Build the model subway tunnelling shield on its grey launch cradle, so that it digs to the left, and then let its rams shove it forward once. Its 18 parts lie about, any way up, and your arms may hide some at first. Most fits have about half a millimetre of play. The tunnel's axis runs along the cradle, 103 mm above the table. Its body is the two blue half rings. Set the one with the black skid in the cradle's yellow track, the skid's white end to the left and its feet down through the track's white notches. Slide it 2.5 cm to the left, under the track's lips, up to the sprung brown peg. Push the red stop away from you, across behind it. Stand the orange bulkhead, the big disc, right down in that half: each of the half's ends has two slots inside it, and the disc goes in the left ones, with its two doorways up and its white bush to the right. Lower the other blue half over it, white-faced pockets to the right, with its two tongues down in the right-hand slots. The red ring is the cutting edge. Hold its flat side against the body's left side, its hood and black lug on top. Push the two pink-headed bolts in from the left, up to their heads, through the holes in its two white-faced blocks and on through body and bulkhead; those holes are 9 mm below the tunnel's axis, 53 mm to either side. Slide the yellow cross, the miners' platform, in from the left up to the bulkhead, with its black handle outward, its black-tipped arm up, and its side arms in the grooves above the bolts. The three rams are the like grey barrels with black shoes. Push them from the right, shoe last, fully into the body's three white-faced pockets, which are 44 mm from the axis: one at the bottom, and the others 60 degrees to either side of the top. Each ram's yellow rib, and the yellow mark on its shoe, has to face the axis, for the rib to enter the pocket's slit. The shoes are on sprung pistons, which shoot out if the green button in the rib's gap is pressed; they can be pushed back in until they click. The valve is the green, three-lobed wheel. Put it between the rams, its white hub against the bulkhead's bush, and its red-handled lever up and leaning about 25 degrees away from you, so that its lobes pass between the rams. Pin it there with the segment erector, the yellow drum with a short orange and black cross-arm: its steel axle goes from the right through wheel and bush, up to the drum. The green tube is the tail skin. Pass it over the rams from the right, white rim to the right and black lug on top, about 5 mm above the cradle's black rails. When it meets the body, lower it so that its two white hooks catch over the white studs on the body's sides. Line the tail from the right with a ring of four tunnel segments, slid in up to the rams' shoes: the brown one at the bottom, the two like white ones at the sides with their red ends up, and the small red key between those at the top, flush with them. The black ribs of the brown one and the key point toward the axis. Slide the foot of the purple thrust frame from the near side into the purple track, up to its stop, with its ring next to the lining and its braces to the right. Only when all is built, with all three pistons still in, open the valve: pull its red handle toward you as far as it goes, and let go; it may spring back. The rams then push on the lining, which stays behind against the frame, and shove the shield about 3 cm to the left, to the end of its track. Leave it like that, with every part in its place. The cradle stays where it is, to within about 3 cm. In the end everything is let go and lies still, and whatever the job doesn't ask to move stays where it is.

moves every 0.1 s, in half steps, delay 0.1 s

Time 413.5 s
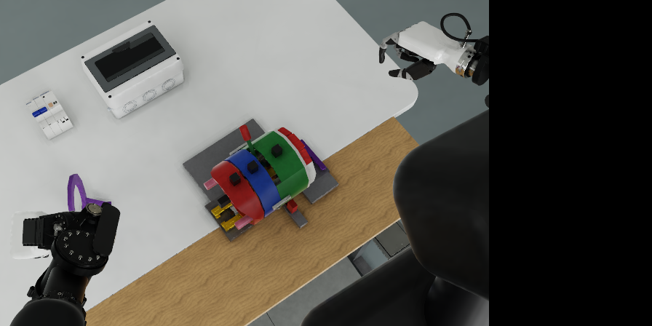C565 R573736412431566471432454556021e648666354 L412748334508572569402517493027e446663268

R552468534536508488500 L523516552501498503500
R541470525530506492500 L511520518
R536476518525504493500 L507512504e515494522
R522488510514502496500 Le510488515
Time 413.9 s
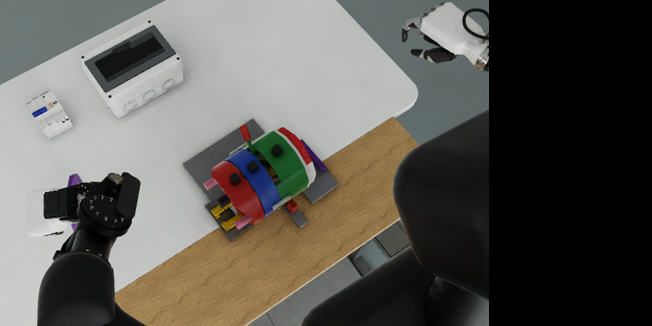C565 R582729418435576491430446546021e651664350 L415750342504572569402516489027e452663279

R510500503 L501488514
R503502499 L502492508
L501498503
L500500500
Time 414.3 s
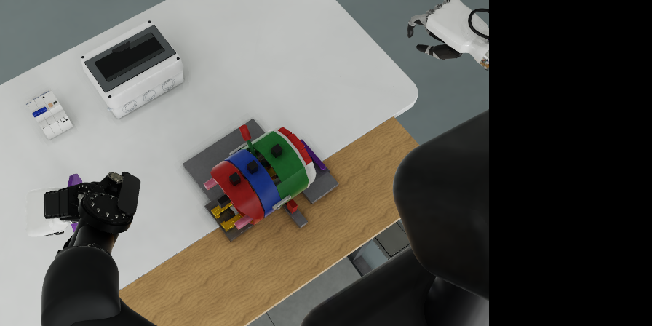C565 R583728419436577495430445545021e651663350 L415749343504572569402515489027e453661281

hold
hold
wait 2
L502512505
L501526510
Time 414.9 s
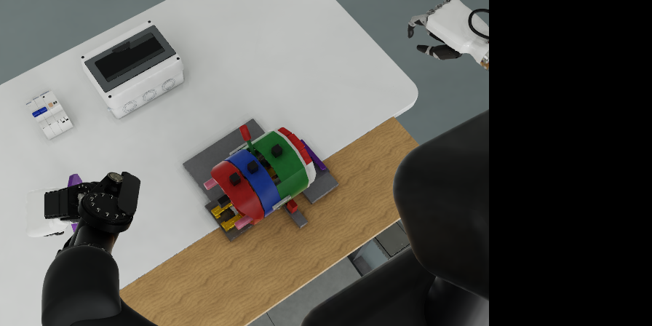C565 R584728419436577495430445545021e651663350 L415749343503572570402515489027e453662281

L504538509
L506538510
L505532507e520514525
L506526506e522506526
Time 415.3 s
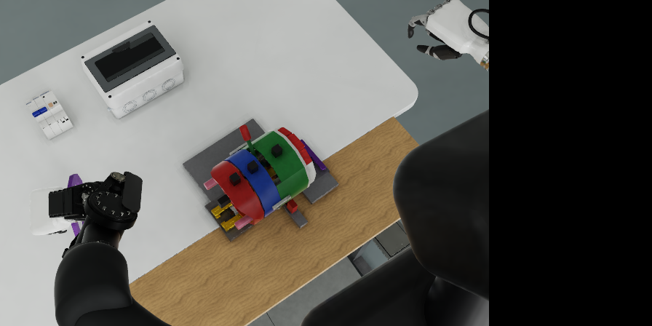C565 R584728419436577495430445545021e651663350 L414755345503572569402515489027e455666284

L507506513
L504500509
hold
hold
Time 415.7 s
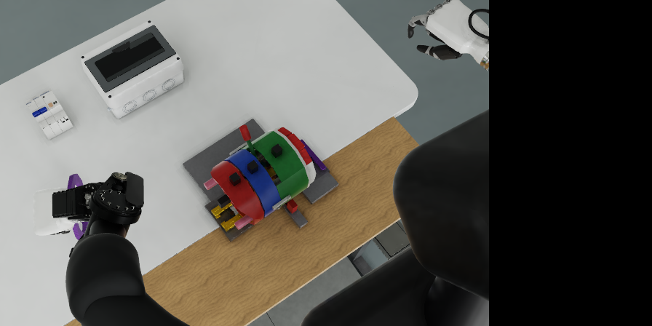C565 R584728419436577495430445545021e651663350 L415757346503572570402515489027e458667287

L501502498500500500475
L501502498500500500475
hold
hold
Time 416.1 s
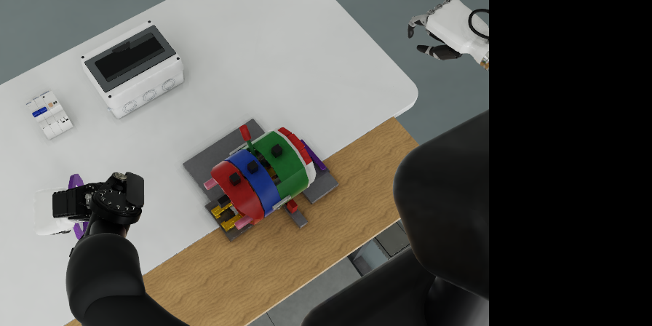C565 R584728419436577495430445545021e651663349 L415757346503572570402515489008e457666287

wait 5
R492498493493502508500 L500480500
R485496487485504515500 L500460500
R473490478478506522500 L507436508508498493496
R466486474473506528500 L517428514518496485496
R457480467466506536500 L534438526532494472496e482448467
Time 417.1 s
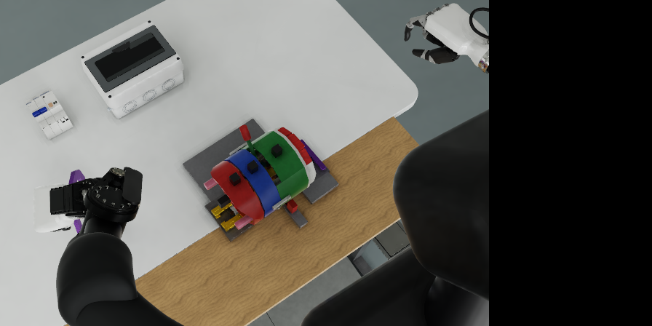C565 R580728416427567488439443555021e652663349 L418751346506570571403520489008e456661284

R453476462461506540500 L546450533540494465496e479464460
R447470456457506545500 L559452538543494460496
R447466456454506545500 L560454536545492456496
R447460456454506545500 L561460527543490455496
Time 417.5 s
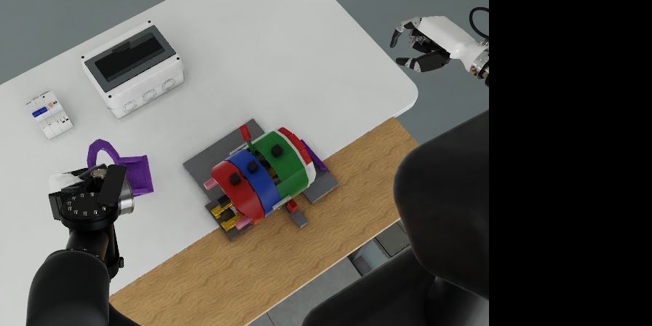C565 R570723408410537477459448575021e652662349 L430742355519543588412547496008e451656276

R449458456454506545500 L563466522542490455496
R451456456452504544500 L572468520540490454496
R453458457451504542500 L574472516540490454496
R454458456451504542500 L585470520540492454496
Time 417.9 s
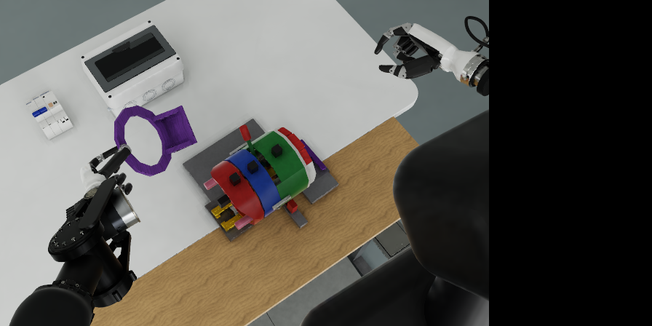C565 R560715399403497475477468592021e652662348 L447734363520506598432573510008e446660268

R453456453450502541500 L590468523542492455496
R453458453449498538500 L601462529543492455496
R453460453449496538500 L610464529543492455496
R454460451447496537500 L613470520541492456496
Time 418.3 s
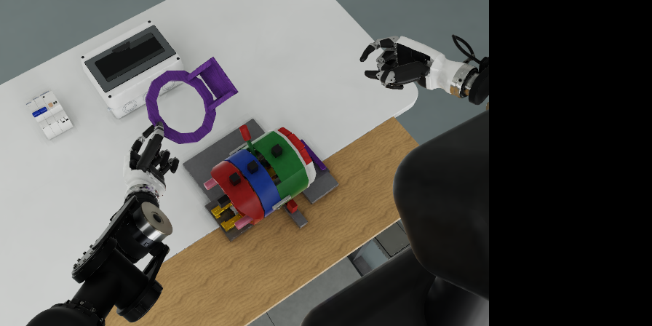C565 R551707389409462485484500599021e652662349 L466724370510469594456584532008e445672265

R454460451445494536500 L611478510536490456496
R456460452447492537500 L605492492529486457496e539614508
R458458456447492537500 L603502480522486460496e551624499
R459460463445492536500 L590522466512486463496
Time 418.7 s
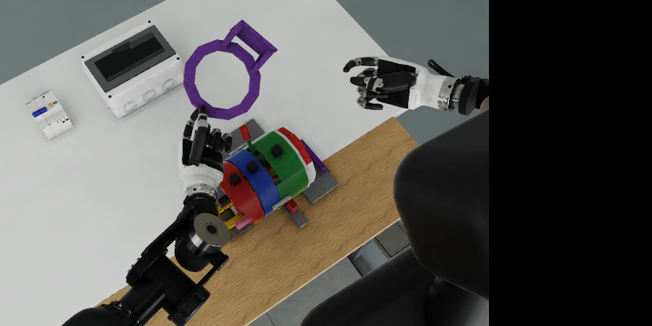C565 R543698380423437503476534591021e650664351 L487716373488444582475582552008e451690267

R461462467445492536500e487532518 L581514465510488466496
R464464475447494537500e485538519 L565510465506488473496
R469474482444496538500 L554520466500490475496e597604449
R469474490443498537500 L534514480498494483496
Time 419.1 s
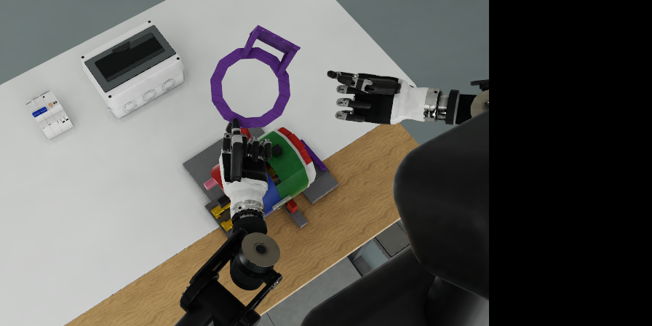C565 R536690375441424528459557571021e648670354 L500715368470442576485581557008e465712262

R469474494444498535500 L518512492498500492496
R469476499445498536500
R469480501446498539500 Le522518485
R470482504444500538500 Le528520483
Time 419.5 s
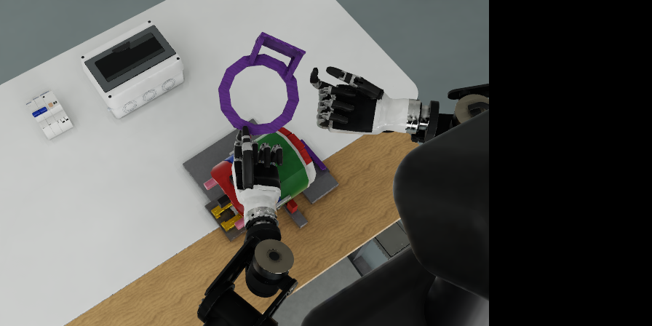C565 R530685375461429558442568545021e642677358 L503716366467443575488582556008e472719258

R469484506444500538500 L505508498
R471484507444500538500
R473486508444500538500 L496494503
R477486508444502538500 L497496501e520514488
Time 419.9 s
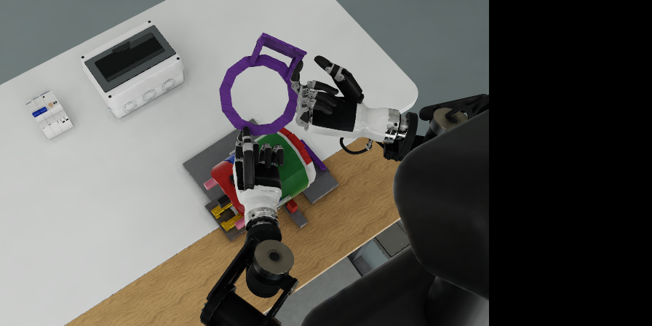C565 R525682377479450584424562518021e634688361 L503717366466444576489582556008e474721256

R479488509444504538500 Le524516486
R483488506444504538500e450572488 L504506497
R485490506444506538500e446574481
R492496507443508537500
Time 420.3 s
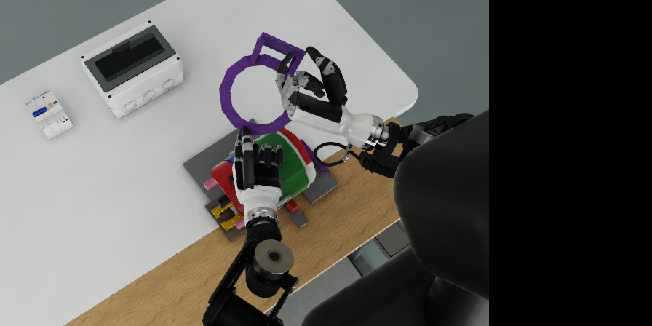C565 R522680379491482598410543500021e624701361 L503717366467444576489582556008e476722255

R494498506443506537500
R495504504444506535500
R498510503442506534500
R499520497441506531500e439570441 Le513508493
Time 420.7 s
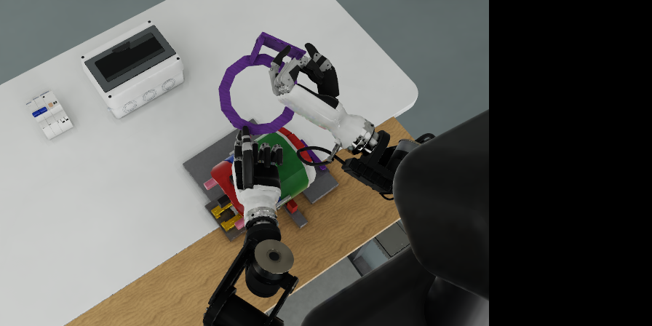C565 R522680381497521598402517493021e613713355 L503717366466444576488582556008e477722255

R500526496441506527500e438570431 Le515508494
R498536495443504523500 L503504499
R498534492451504523500
R497536494458504518500
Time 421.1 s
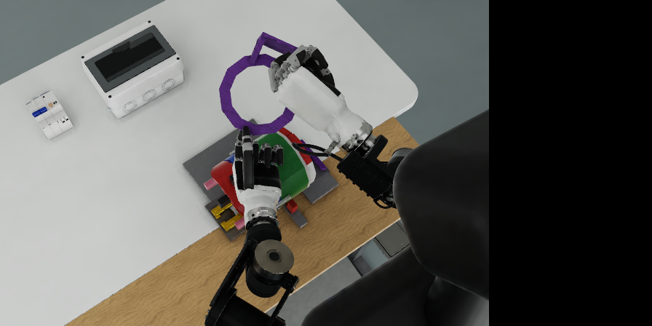C565 R522686381494556583400496495021e602724345 L503717366466444576489582556008e478723254

R497536496463502513500e466526451
R499538506470504508500e477524455
R500540512476506505500
R500526509487504502500
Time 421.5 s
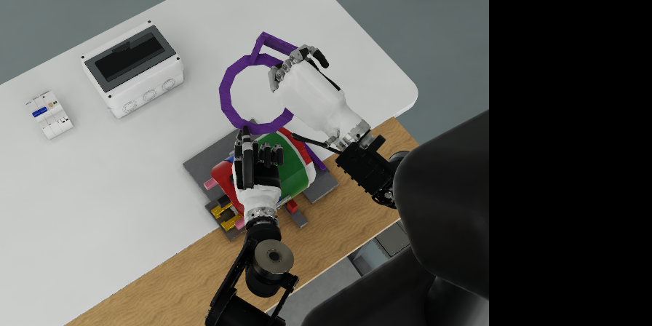C565 R522693381491573568401487500021e597728337 L503717366466444576489582556008e478723254

R501510503
hold
hold
hold
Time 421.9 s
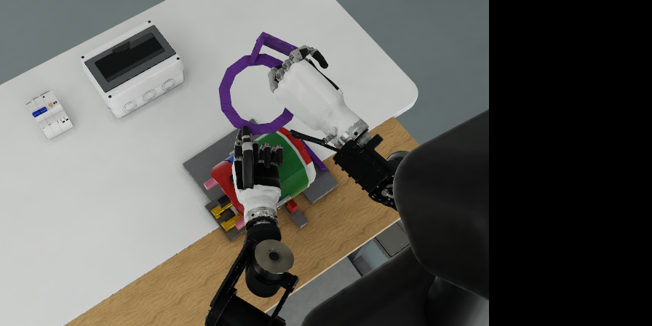C565 R522695382491575565401487502021e597729335 L503717366466444576488582556008e479723254

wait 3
R501510510501500503500
R505522519503500504500
R506534526
R501536526
R499528522
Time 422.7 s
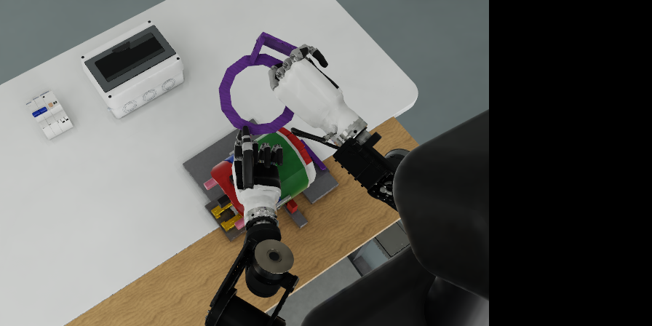C565 R522699385489574566401484501021e599731332 L503717366466444576488582556008e479723254

R498522515e516498509
R500512509e513496514
R500502504
hold
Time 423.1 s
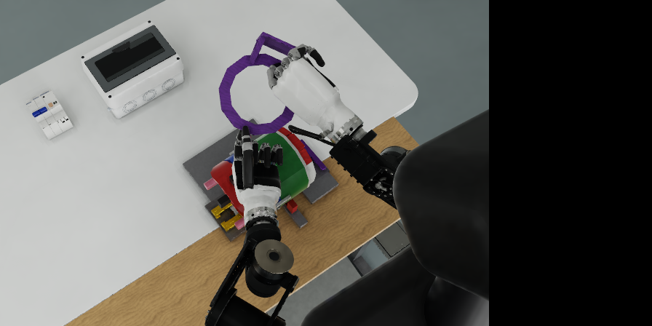C565 R522703388490575566401485502021e601731332 L503717366466444576488582556008e479723254

hold
R500500500500500500476
R500500500500500500476
R500500500500500500493
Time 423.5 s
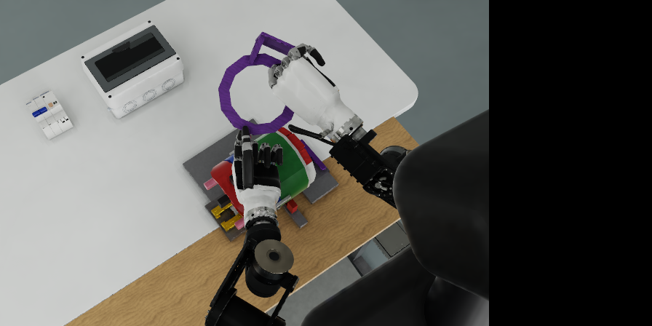C565 R522702388490575566401485502009e601731332 L503717366466444576488582556008e479723254

R500500500500498500495
R500500500500498500495
R501500498500500500495
hold
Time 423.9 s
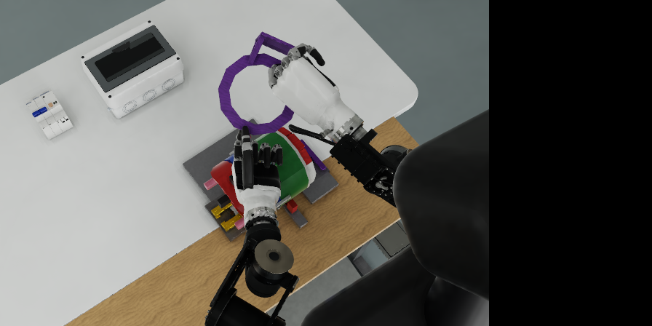C565 R522702388490575566401485502008e602731332 L503717366466444576488582556008e479723254

hold
hold
hold
L500500500500500500521
L500502500500500500521
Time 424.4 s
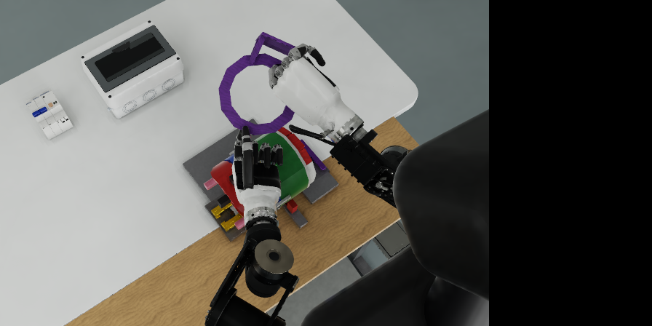C565 R522702388490575566401485502008e602731332 L503717366467444576489582556008e479723254

L500502500500500500513
hold
hold
hold
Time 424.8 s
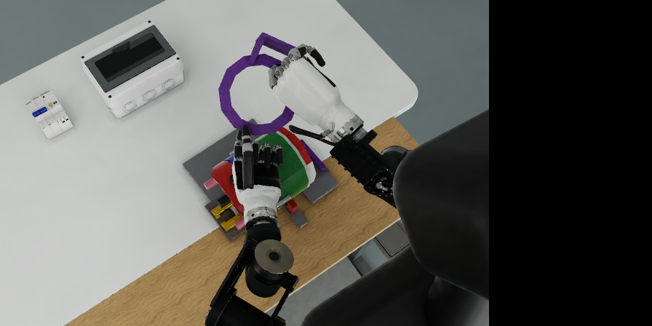C565 R522703388490575566401485502008e602731332 L503717366466444576489582556019e478723253

R503500502510500494495 L494508483
R508500502519500487495 L487516465
R514504503527500481495 L469524448497504505500
R519504504532500476495 L457526442497508510500
R522508501540498470495 L436518459490518526500e421450440
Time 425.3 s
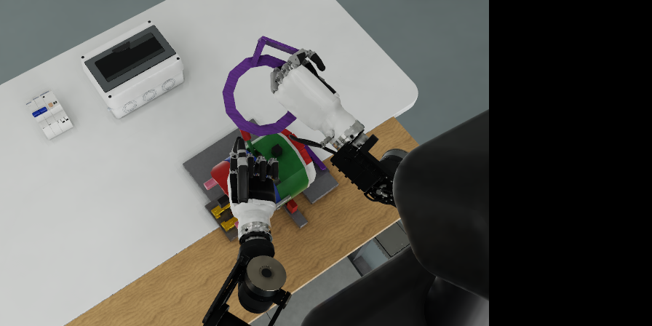C565 R524702388496565576400494500008e607730335 L500719359469443576489582557019e473721247

R523510499546496464495 L424508480484528541500e399420459
R525518496550496459495 L408496485480528553500
R527520492551496458495 L402490482477524558500
R527524488550496457495 L401490477476514562500
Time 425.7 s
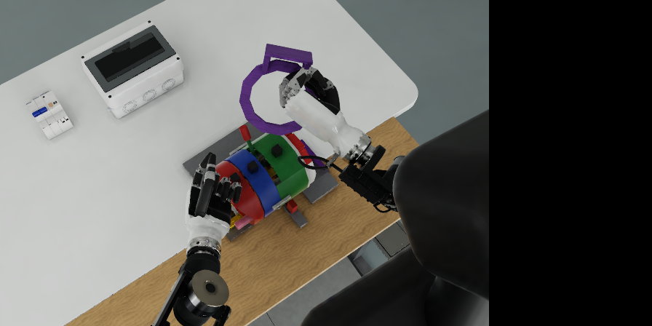C565 R528704387506536593402520499008e619725340 L486723353499449586477584550019e457707238

R528526486550494457495 L404492471480510564500
R529530484550494457495 L413498463483506564500
R529530484551496458495 L416500458486502566500
R529530484551496458495 L423502453491500566500
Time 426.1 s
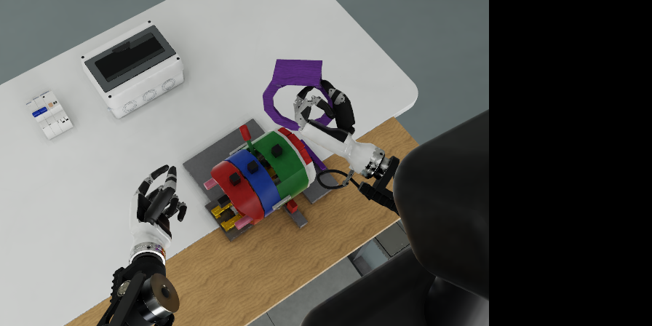C565 R533708383508498600412547508008e631718344 L467724346525467591445573541019e446688233

R530532483551496458495 L427502450493500565500
R530534483551494458495e543468497 L426502445493502565500
R529536482551494458495e540470495 L423500441496502564500
R532538484550496459495 L418498438494502563500
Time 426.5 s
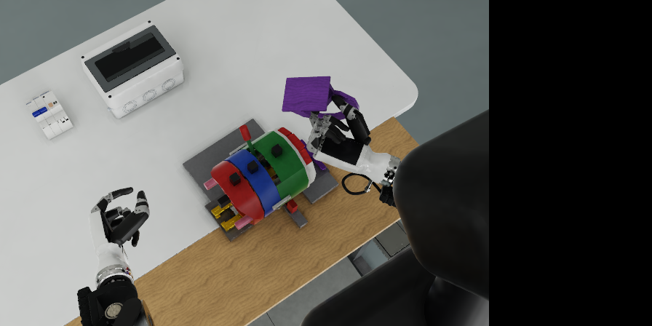C565 R538713378497460592428564526008e639711345 L452725335538486591419542540019e445676227

R531540481550496459495 L414504436490502563500
R531542481550494457495 L414500440487504564500
R531544481548494456495 L418500442485506563500
R533548482548494456495 L421498449484508562500
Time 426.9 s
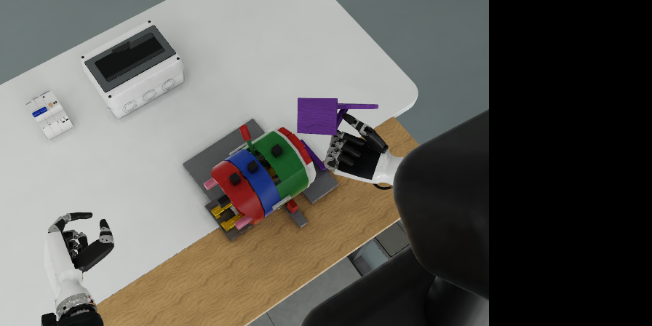C565 R543721373477433571446569548008e646704345 L435725323543511589410505543020e446667221

R534550480548492456495 L423498453482510561500
R538552482546490455495 L431496459482510556500
R538550482544490454495 L438496463483508550500
R539550480545488452495 L446496470484508544500
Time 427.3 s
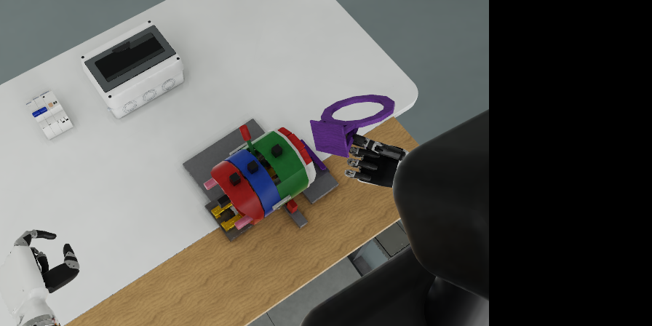C565 R550730368450425543463564568008e650697345 L420724314540540582418475552020e447660218

R538548478544486454495 L451494473485508540500
R535552478543484455495 L458494477486506533500
R532552476543482455495 L462494478489504528500
R529554477545480456495 L477496487494502515500
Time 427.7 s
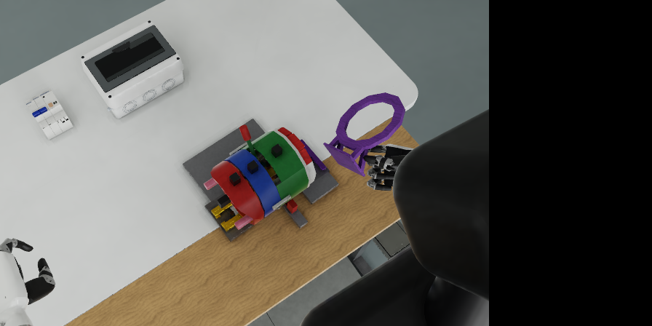C565 R556741362423437513474549583008e653689345 L411723309532558575431461560020e448658217

R524554477544478458495e507488495 L489496496
R520558481545478461495e503500495 L497496501e502506492
R517564482547478462495 L497496501e503508490
R508566486547476465495 L501520487
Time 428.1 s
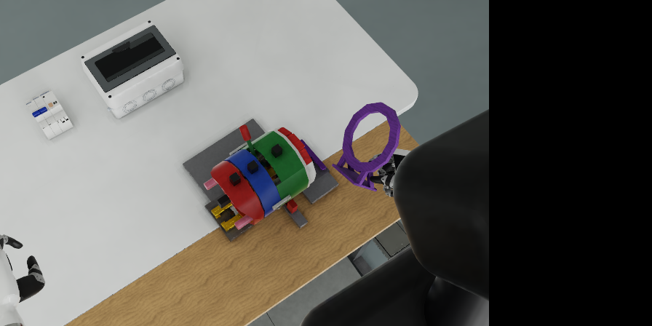C565 R561754357408465482471528592008e654687345 L409720310530560575433457561020e448658216

R500564491550476468495 L503516490
R489558499551478474495
R481554501548478479495
R470542504546480484495
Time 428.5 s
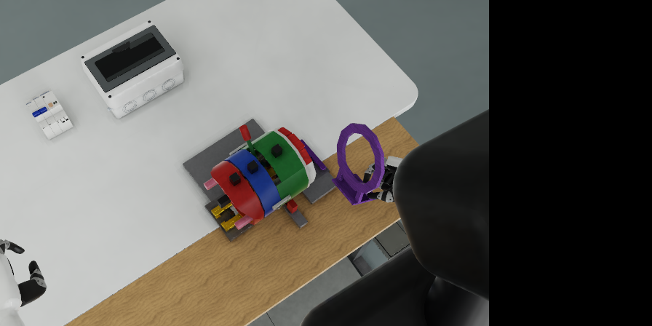C565 R561767355409497459459501591008e651693346 L409722309530560574433459561020e449658216

R465536505544482488495
R459530504538484494495e475552491
R459528504533486498495e478554483
R469534503522492498495
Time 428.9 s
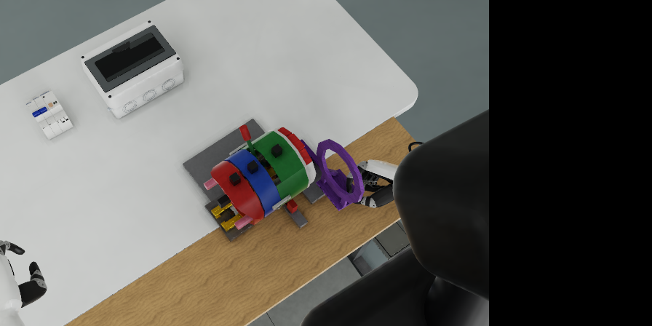C565 R554775356416518449446478582008e645702347 L409722308530561574432459561020e449658215

R473536503515494497495
R484520505510498499495
R493506505e501514487
R499500502e507506488
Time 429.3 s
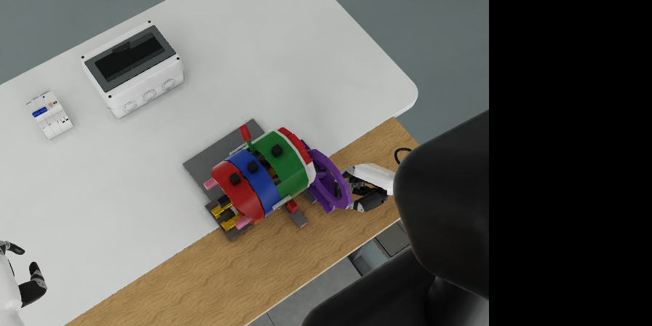C565 R550780357418524449443471577008e641708346 L409722308530561574432459561020e449658215

R502502501
hold
hold
hold
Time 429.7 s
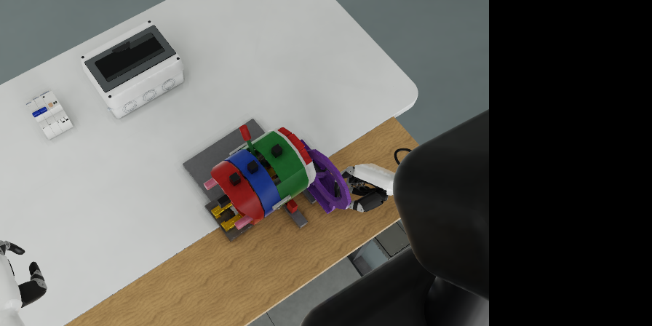C565 R550780357418524449444471577008e642709344 L409722308530561574432459561020e449658215

hold
R500506504500498500495
R500514504
R499516506498498499495
R497516505e503518479
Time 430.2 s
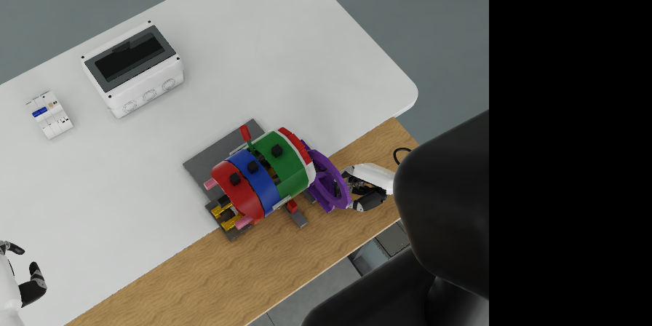C565 R550782357418524448443471577008e641710344 L409722308530561574432459561020e449658215

R497510505e506518473
R503512499
R503508499
R500506500
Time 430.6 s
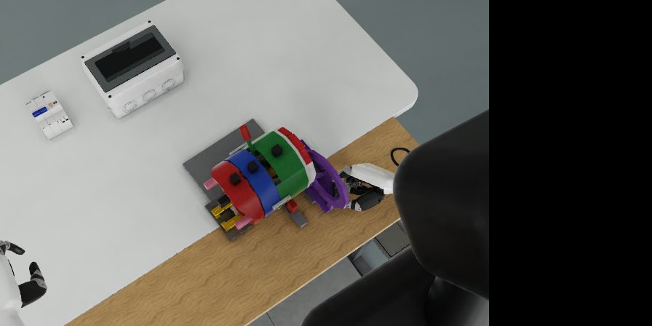C565 R550784358418524447442472577008e642713341 L409722308530561574432459561020e449658215

R500504500e504508484
Re506508485
R503504499
R501504498
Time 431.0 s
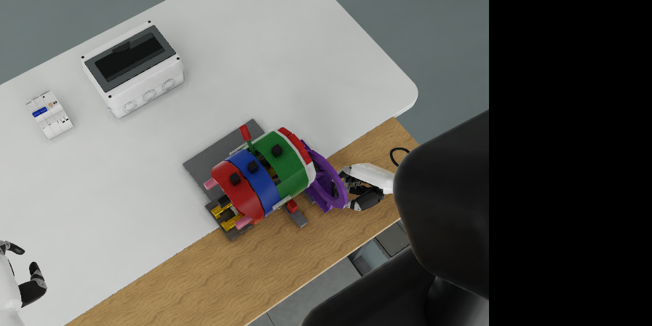C565 R549784358418524447442471576008e642714339 L409722308530561574432459561020e449658215

R503504499
R503502499
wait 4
R499500502500500500506
R496500507
R495500509
R494498510
R494498510e501510487
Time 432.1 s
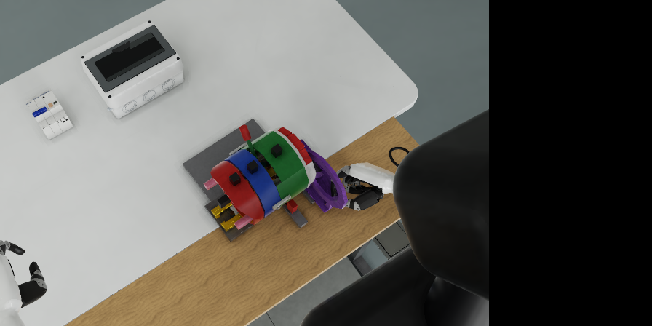C565 R549784359419524447442472576008e642714339 L409722308530561574432459561020e449658215

R496500511e502512485
R497500510
R496498511
R496498511
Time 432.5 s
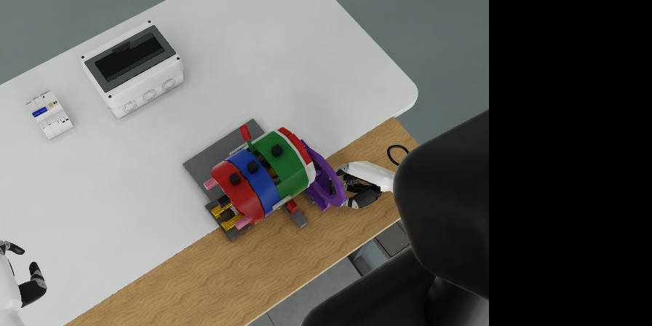C565 R548784360419524447442472576008e642715337 L409722308530561574432459561020e449658215

R493498512
R493498512
R493498512e497510489
R497498510e500508488
